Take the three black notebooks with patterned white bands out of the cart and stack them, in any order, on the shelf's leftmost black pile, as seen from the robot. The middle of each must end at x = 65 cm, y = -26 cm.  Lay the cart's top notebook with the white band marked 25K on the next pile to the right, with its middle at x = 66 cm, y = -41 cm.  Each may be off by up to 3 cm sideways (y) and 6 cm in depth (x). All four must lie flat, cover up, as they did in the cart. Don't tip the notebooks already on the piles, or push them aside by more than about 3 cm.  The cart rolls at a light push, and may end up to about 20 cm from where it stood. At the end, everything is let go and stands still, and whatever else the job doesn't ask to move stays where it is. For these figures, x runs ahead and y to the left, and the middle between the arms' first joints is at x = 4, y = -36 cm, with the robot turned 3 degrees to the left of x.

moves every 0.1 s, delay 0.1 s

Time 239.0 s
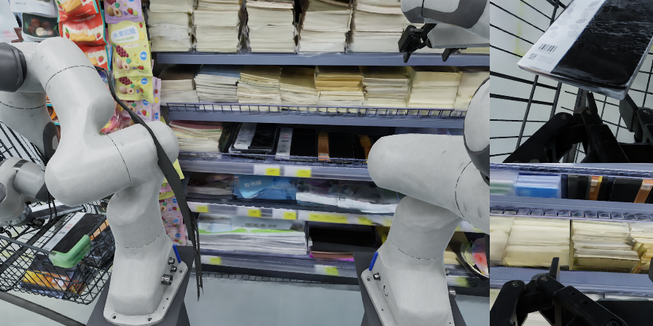C536 R607580464506586551400502508087e577541315 L300714466471582550592538491030e379565442

L485502505
L485502506
L485504507
L485505508
L487507506
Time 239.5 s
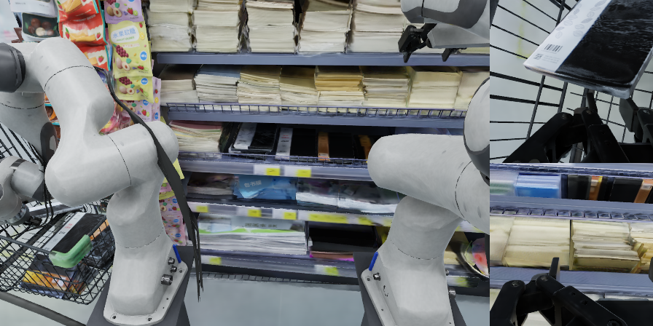C536 R607580464506586551400502508087e577541315 L297712467471581550592539490030e379565441

L488508505499498499507
L491510504498498498507
L494511502498498498505
L495511501498498498500
L496511501
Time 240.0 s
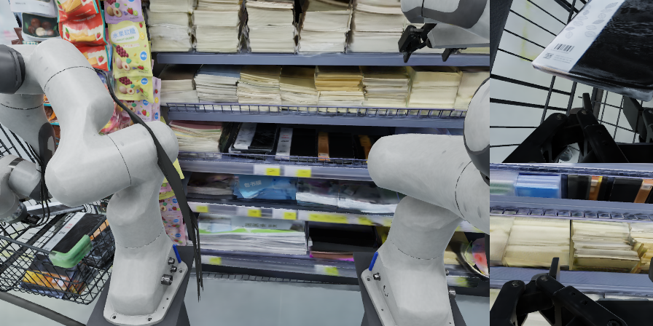C536 R607580464506586551400502508087e577541315 L295712469470581551592539491037e378566441

L497510500
L497510500
L498510500
L498509500
L499507501
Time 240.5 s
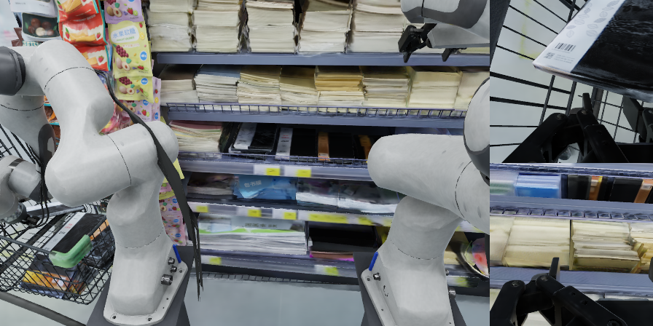C536 R607580464506586551400502508087e577541315 L294713468471582550592538492037e378567442

L500504502
L501501502
L501499502
L502498502
L502498501
